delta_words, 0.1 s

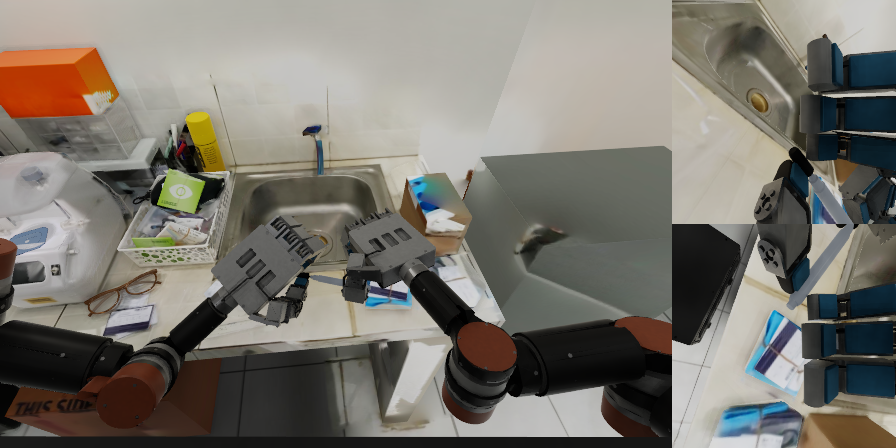R 43 534 359, 2 100 -7, -16 -7 -99, 0, tips -99 -72 131, -85 -90 120, -50 -86 89, -25 -101 83. L -63 528 384, 12 80 59, 27 -60 76, 0, tips -99 74 130, -84 91 117, -48 87 88, -24 101 77. Base. Head 0 46. Camera 605, 0 72 70, 100 0 0

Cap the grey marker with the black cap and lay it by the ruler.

R right 0 tipaway 0t500500500i500500500m500500500r500500500 L right 2 tipaway 0t500500500i500500500m500500500 B500500500
